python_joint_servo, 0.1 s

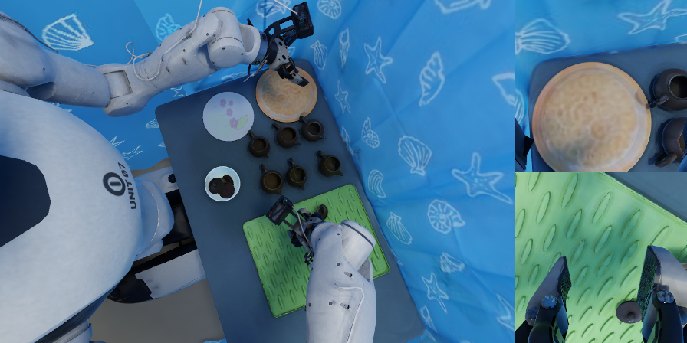R joints 20 -57 -46 -86 -49 -52 6, 401 -170 96, -16 24 -96, 88 48 -2, 57. L joints 69 -77 -86 -105 73 0 -60, 562 243 212, 81 -13 -57, -14 -99 2, 120. Camera 297 -106 821, 7 17 -98, 94 -35 1
right.servo_j([0.354, -0.988, -0.802, -1.503, -0.852, -0.902, 0.109])
right.gripper.move(0.057)
left.servo_j([1.205, -1.350, -1.495, -1.828, 1.269, 0.003, -1.054])
left.gripper.move(0.120)

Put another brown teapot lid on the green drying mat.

right.servo_j([0.398, -1.090, -0.868, -1.546, -0.915, -0.884, 0.001])
